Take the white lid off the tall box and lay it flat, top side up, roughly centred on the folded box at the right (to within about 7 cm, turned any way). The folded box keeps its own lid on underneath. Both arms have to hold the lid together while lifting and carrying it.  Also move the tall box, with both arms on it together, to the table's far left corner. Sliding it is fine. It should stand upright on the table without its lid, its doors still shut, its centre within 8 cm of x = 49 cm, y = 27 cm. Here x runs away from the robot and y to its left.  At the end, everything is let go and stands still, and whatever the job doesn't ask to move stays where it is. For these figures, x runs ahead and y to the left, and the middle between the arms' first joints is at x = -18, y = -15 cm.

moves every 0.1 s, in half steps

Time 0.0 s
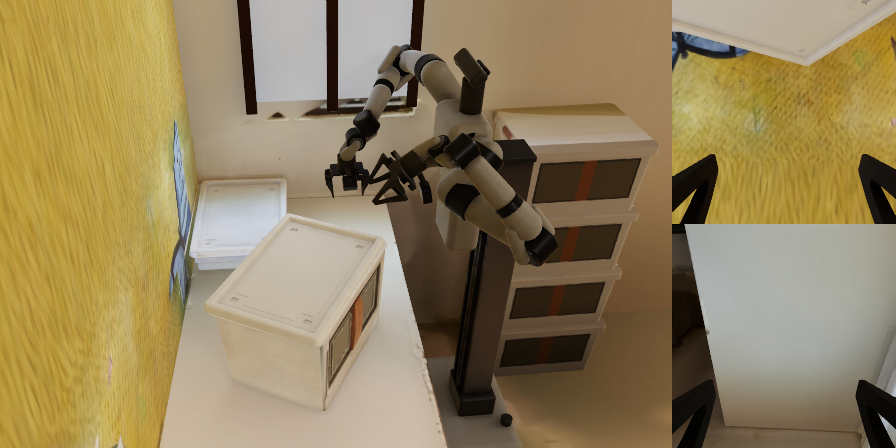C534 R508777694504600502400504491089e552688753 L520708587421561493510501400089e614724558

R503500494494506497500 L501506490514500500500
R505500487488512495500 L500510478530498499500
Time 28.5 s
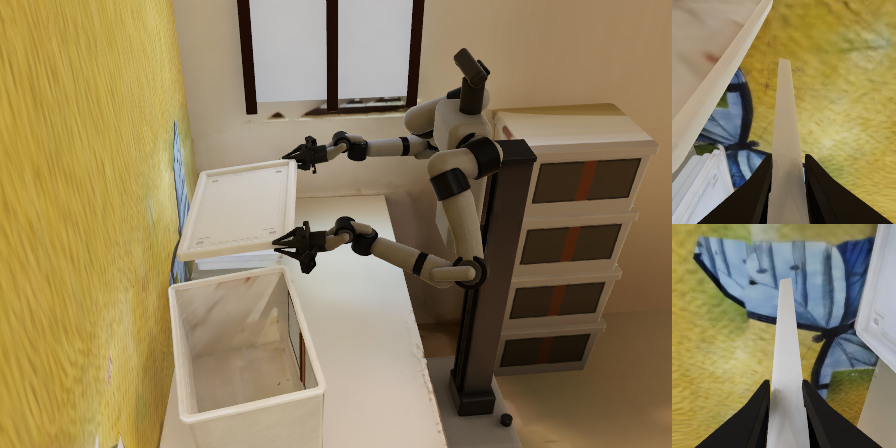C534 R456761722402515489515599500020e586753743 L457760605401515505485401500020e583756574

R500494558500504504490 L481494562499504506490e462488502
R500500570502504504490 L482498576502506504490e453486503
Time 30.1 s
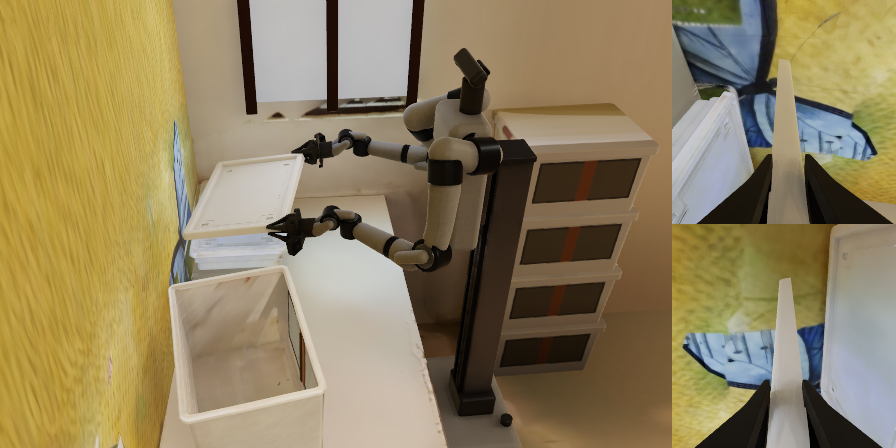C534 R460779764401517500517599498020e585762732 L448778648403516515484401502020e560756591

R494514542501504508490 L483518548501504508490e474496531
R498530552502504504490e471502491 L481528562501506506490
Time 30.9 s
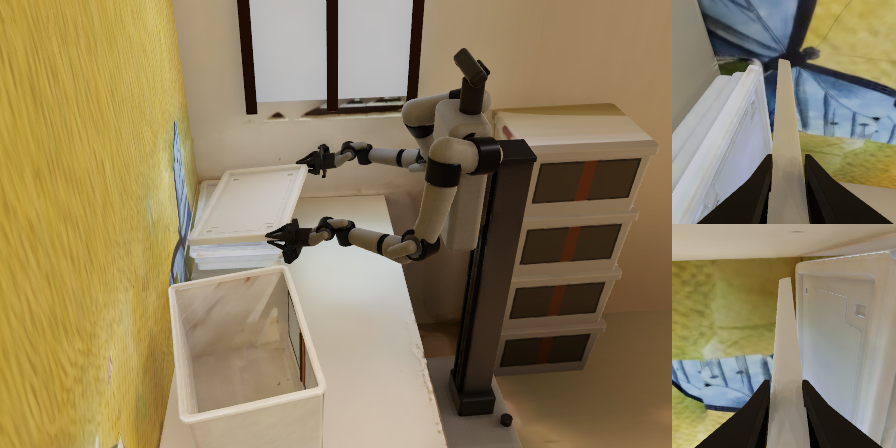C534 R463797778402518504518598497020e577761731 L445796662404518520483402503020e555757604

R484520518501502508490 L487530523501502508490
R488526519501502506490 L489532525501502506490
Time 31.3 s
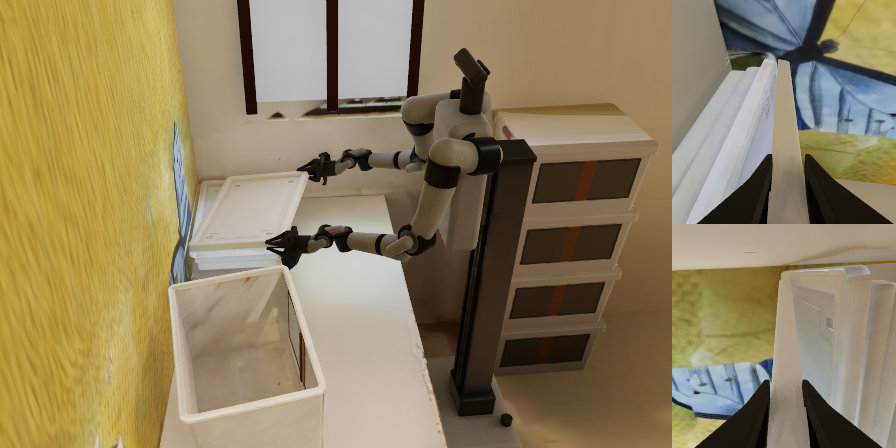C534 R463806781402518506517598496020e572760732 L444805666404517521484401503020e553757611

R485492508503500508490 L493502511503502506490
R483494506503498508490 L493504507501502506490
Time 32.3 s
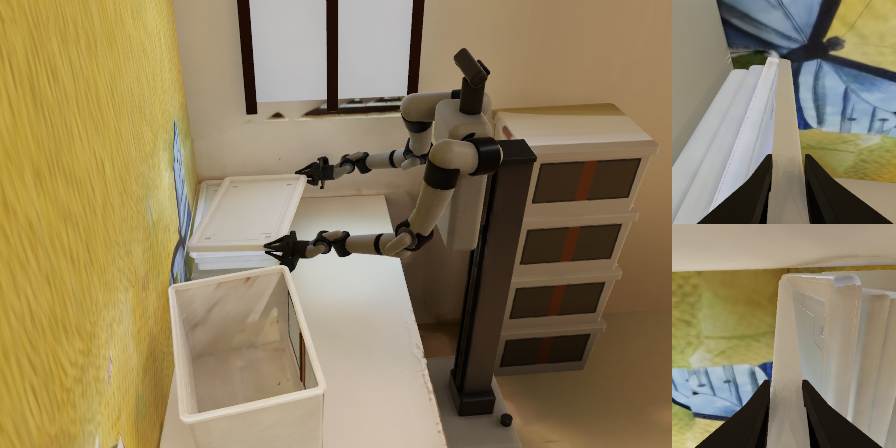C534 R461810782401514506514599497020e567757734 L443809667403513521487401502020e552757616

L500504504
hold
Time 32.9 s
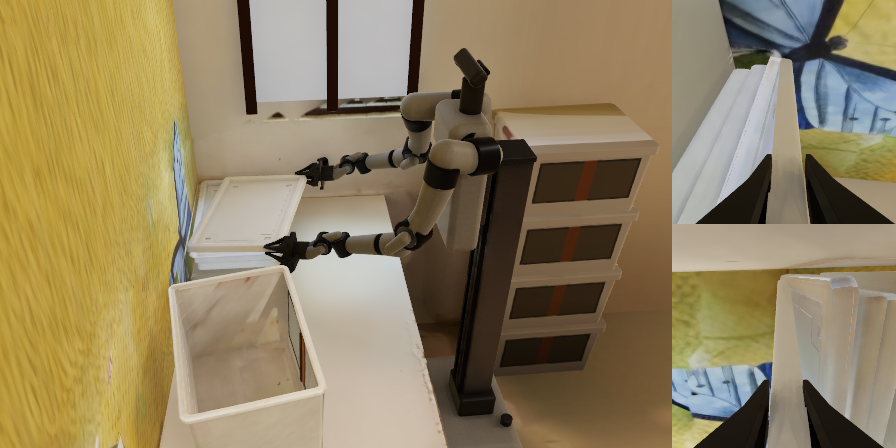C534 R461812782401514506514599497029e565757734 L443811667403514522486401503029e552757617

R498518500500500500540 L500518502500500500540
R496510504502500502526 L496510502502500504526
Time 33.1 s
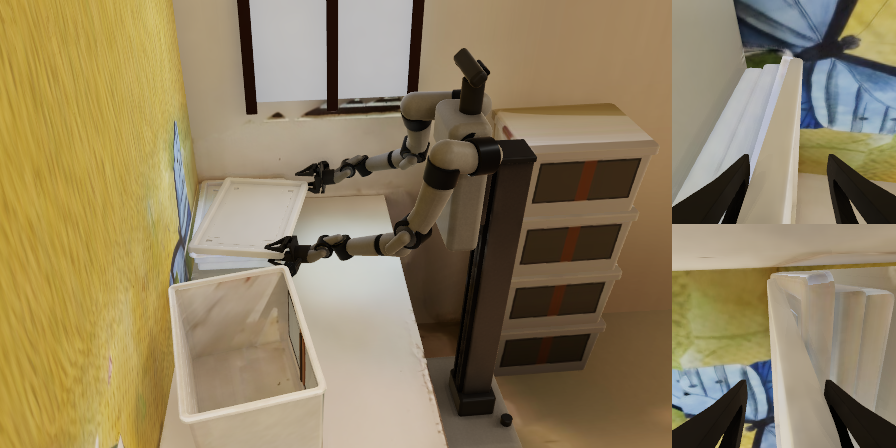C534 R462815781401515506515599497054e563756735 L444815667404515522485401503054e551757618

R491502505504500502536 L494506503502500504537
R491502505502500504525 L494504501502500504525
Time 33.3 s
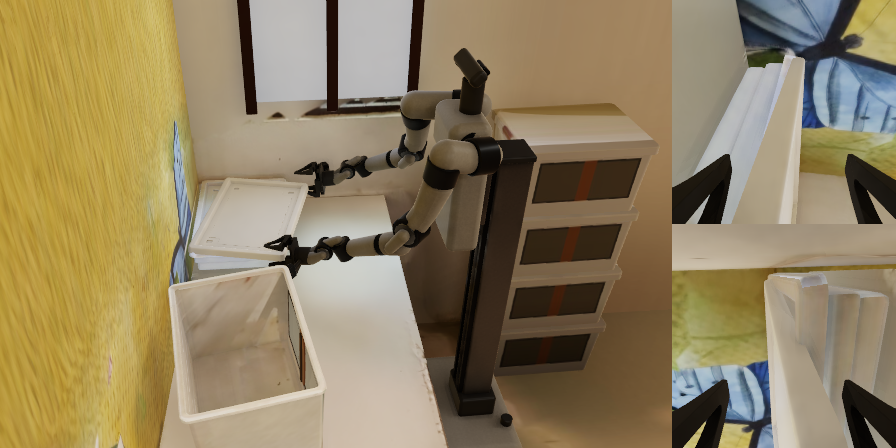C534 R462817782401515506515599498078e561755735 L444816667404514522486401503078e550756620

R493502505502500504518 L494504501502500502518
R495502506502500502506 L496506500500500502506
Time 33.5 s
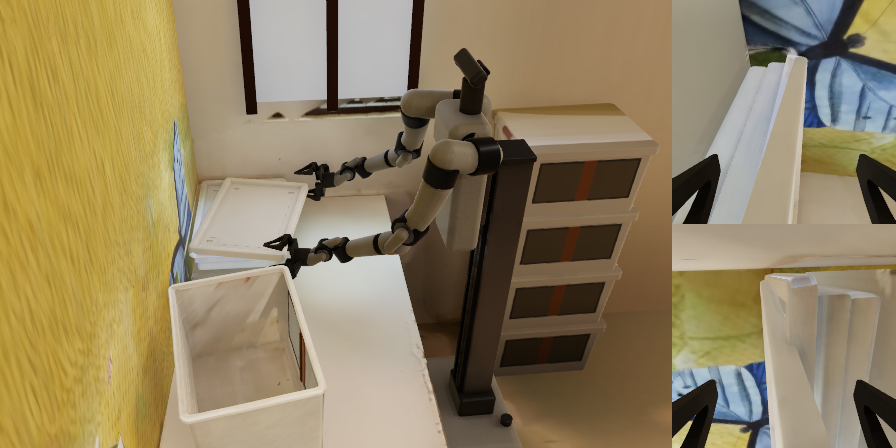C534 R462818782401515506515599498088e559753735 L444818668404515522486401503087e550756620

R500496504 L500504498
R504496502 L506502497
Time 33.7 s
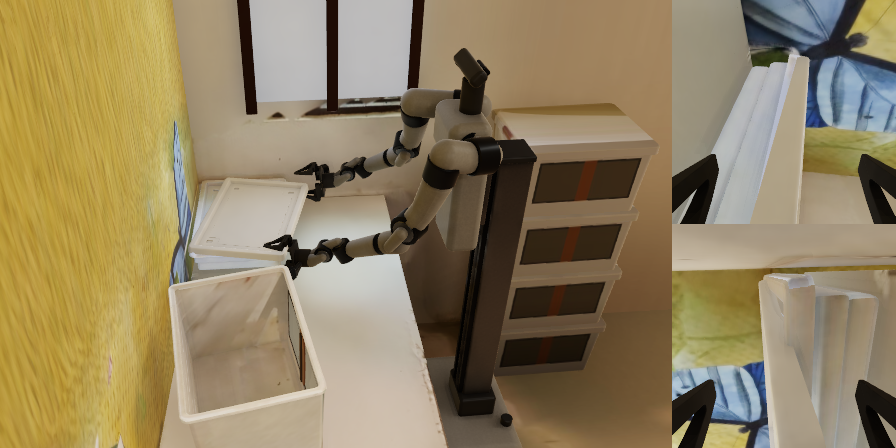C534 R462818782401515506515599498089e558753736 L444818668404514522486401503089e550756621

R526498501 L527504491
R548504501 L546506487
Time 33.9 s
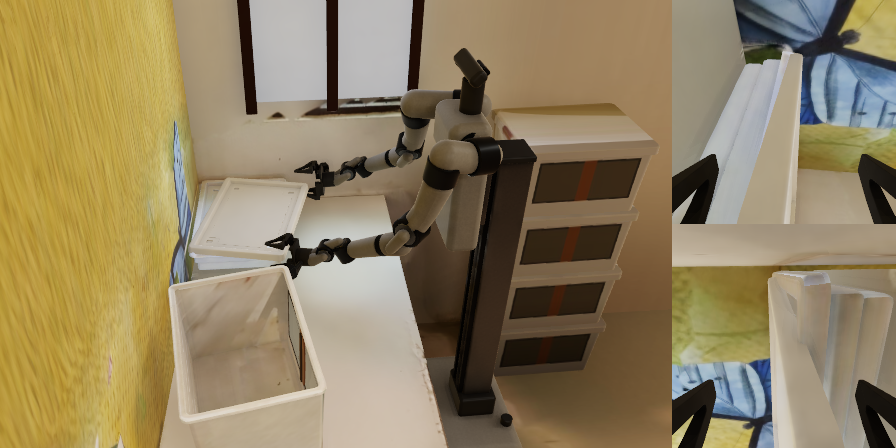C534 R463816782401512505512599500089e562755735 L446816668404512524489401502089e552757618

R574514500 L569514479
R585518493 L578518470
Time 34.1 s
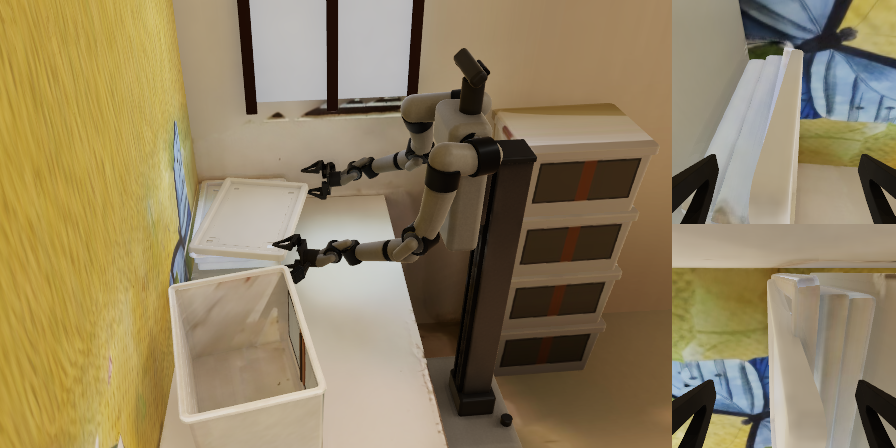C534 R468817782401512506512599500089e568757735 L450817667404512524488401502089e557760615

R559512490 L553512478e555528472
R551498491 L546500481e551522473
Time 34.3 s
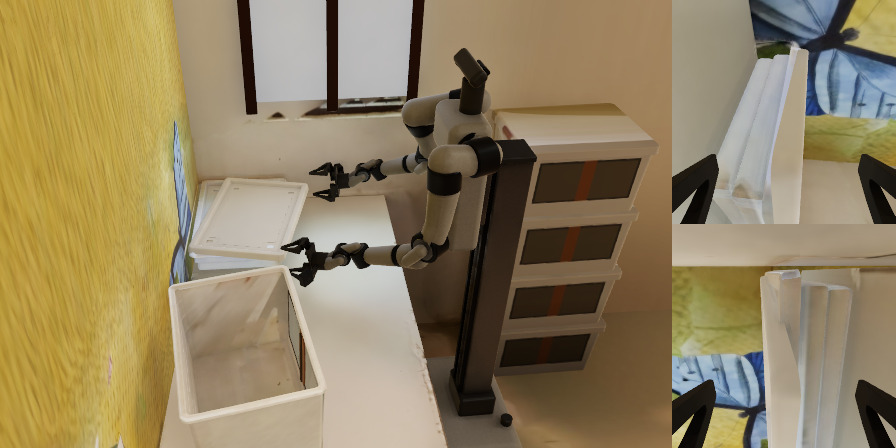C534 R476819781401514506514599500089e577761733 L458818664404513523487401503089e564763610

R545480495 L546482483
R536474498 L539480492
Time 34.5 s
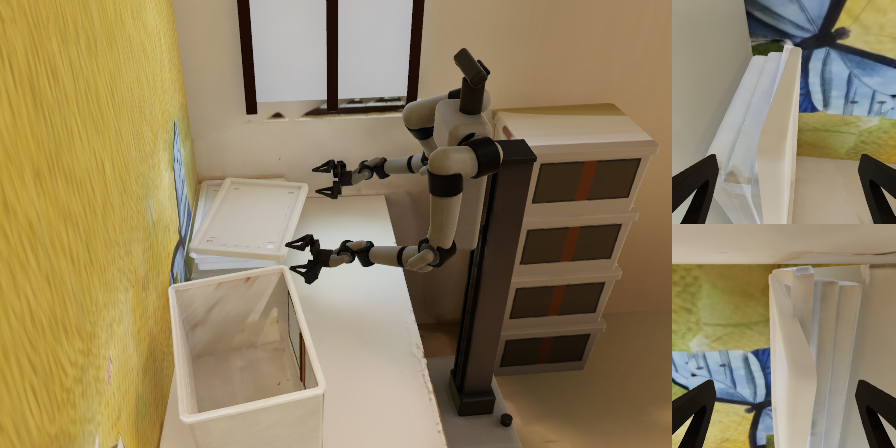C534 R479815781401512506513599500089e582762732 L461814664403512523488401502089e568765607

R535476496 L530478485
R533462493 L527460489
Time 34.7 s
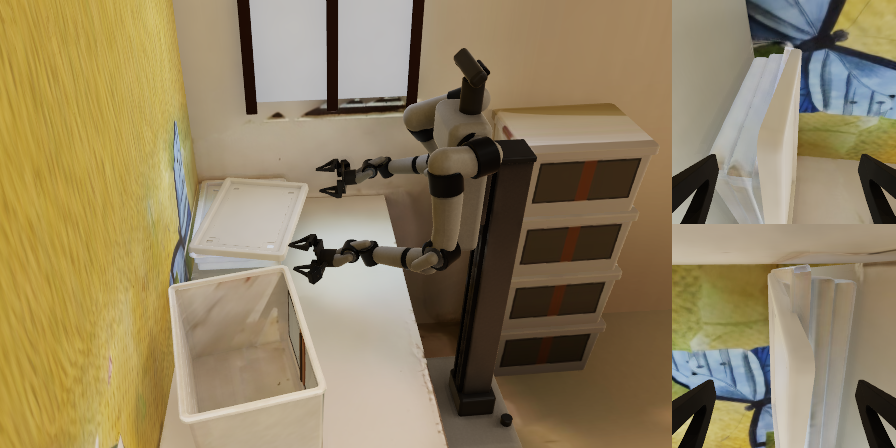C534 R482814781401514506514599499089e586762731 L464814663404513523487401503089e570765605

R518452498 L519452494
R510460497 L509462493
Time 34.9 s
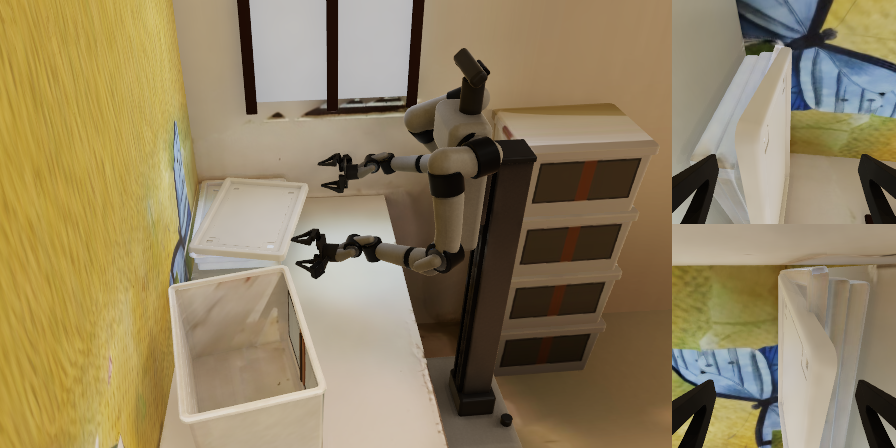C534 R484809781401513506513599500089e589763729 L466809663404513523487401502089e572765602

R505480494e504508482 L503482494
R506494499e498508486 L501496494
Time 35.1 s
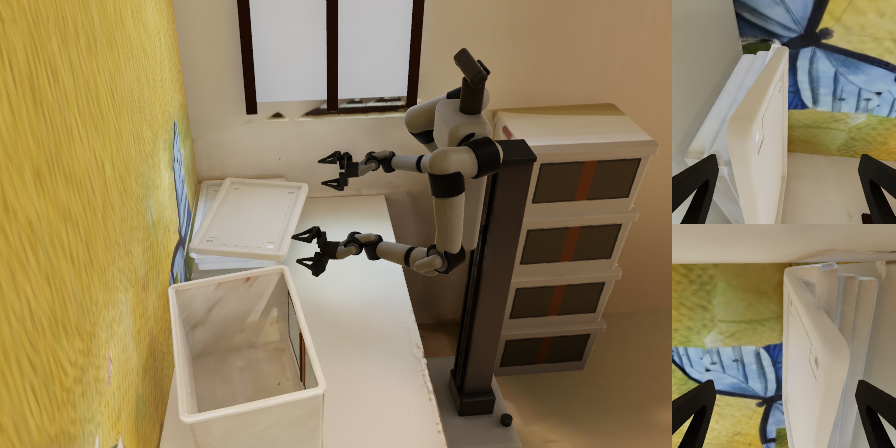C534 R484806780401513505513599499089e590764728 L466807663404513523487401502089e573765601

L500500496
L500498496
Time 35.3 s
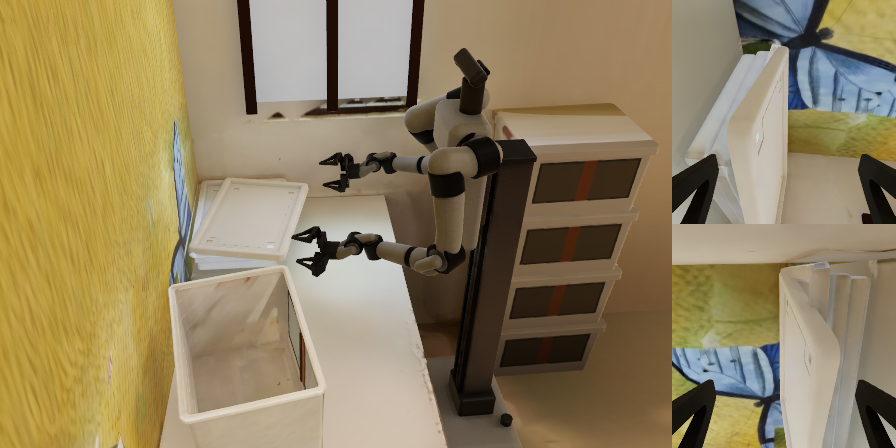C534 R485807780401514506514599498089e590764727 L466807663404513523487401502089e573765601

R498494500 L500498496
R498494500 L500500496
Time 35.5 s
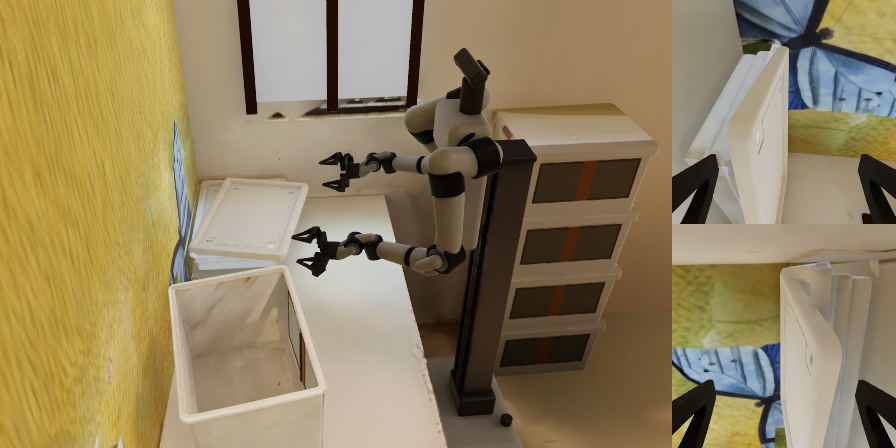C534 R485807780401514506513599498089e590764727 L466807663404513523487401502089e573765601

R498496500
R498496500
R500496500 L500498496
L500498496
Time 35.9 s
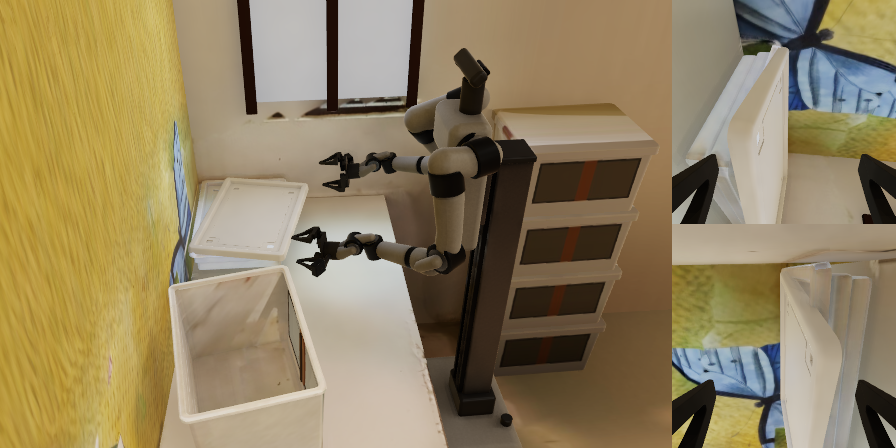C534 R485807780401514506514599498089e590764727 L466807663404513523487401502089e573765601

hold
hold
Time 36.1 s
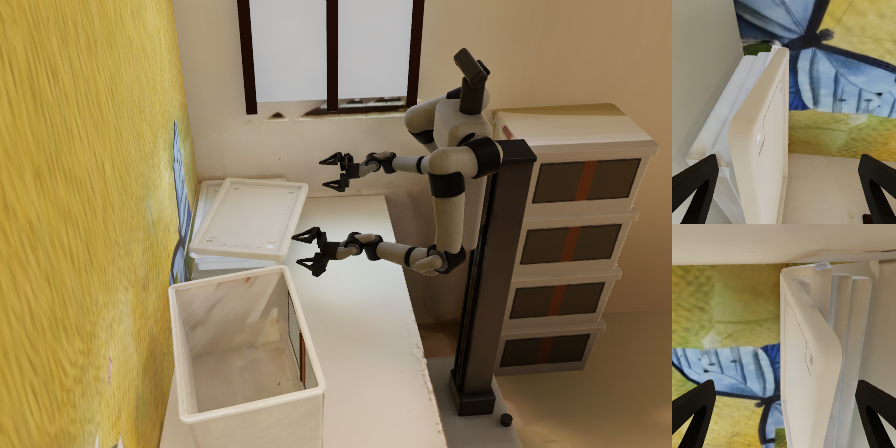C534 R485807780401514506513599498089e590764727 L466807663404513523487401502089e573765601

hold
hold
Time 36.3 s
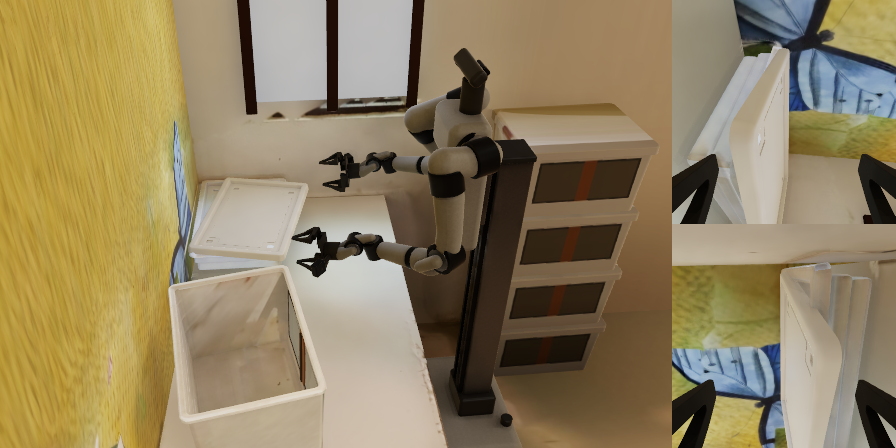C534 R485807780401514506514599498089e590764727 L466807662403513522487401502089e573765601

hold
hold
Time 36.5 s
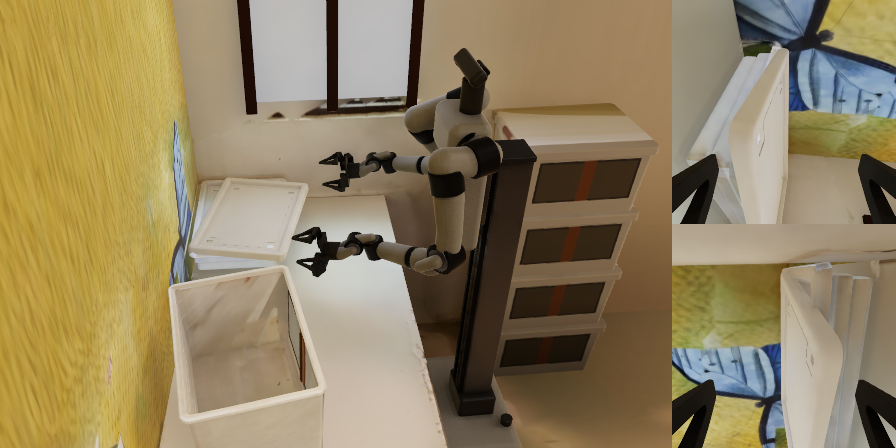C534 R485807780401514506513599498089e590764727 L466807662403513522487401502089e573765601

hold
hold
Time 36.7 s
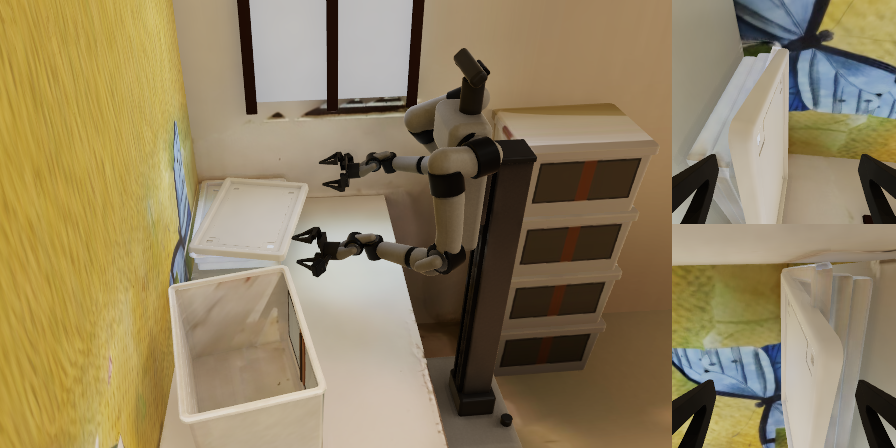C534 R485807780401513506513599498089e590764727 L466807662403513522487401502089e573765601

hold
hold
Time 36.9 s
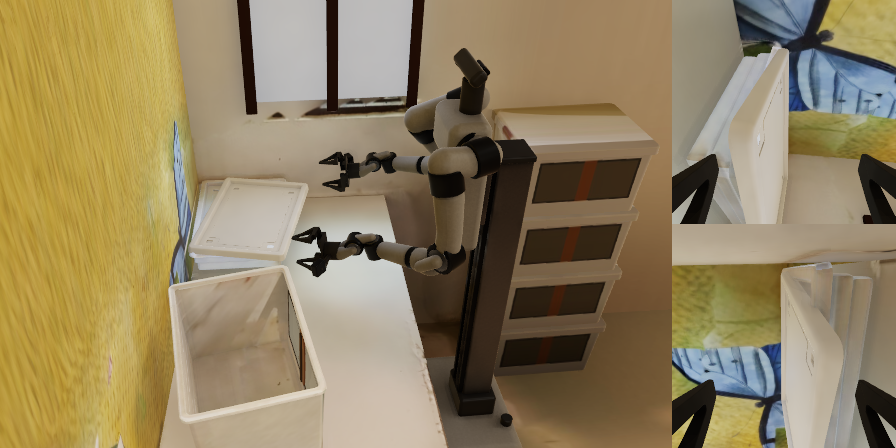C534 R485807780401513506513599498089e590764727 L466807662403513522487401502089e573765601

hold
hold
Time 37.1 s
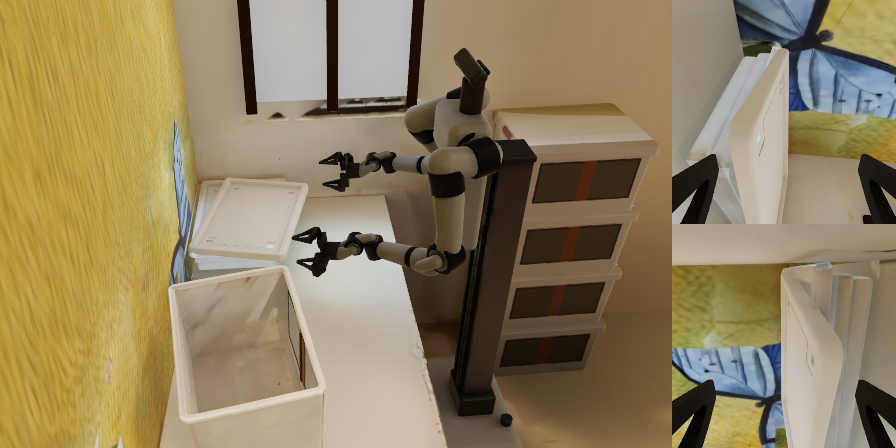C534 R485807780401513506513599498089e590764727 L466807662403513522487401502089e573765601

hold
hold
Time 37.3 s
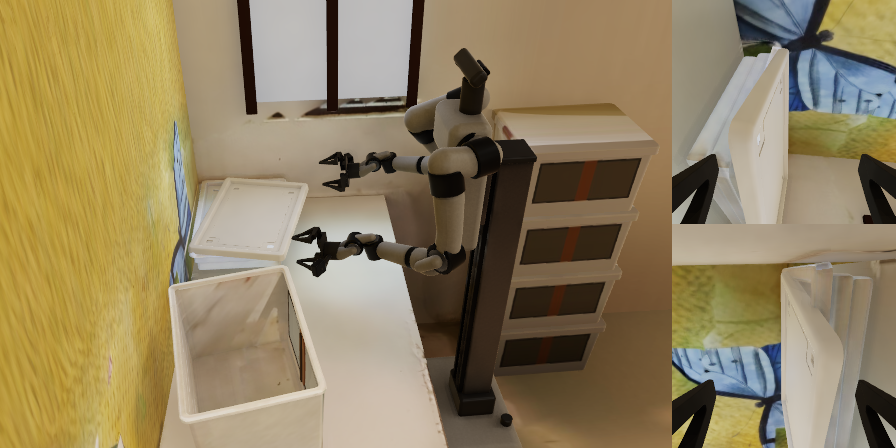C534 R485807780401513506513599498089e590764727 L466807662403513522487401502089e573765601

done
